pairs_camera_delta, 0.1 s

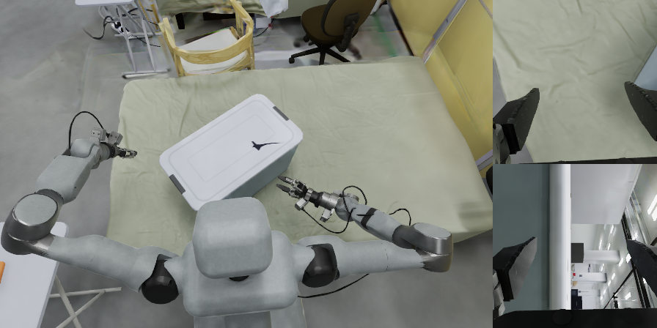R 134 72 1260, -89 -40 23, -2 -46 -89, 80. L -515 -55 1311, 11 -4 99, 97 22 -10, 74. Camera 1530, -2 -46 -89

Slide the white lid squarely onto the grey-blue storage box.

done
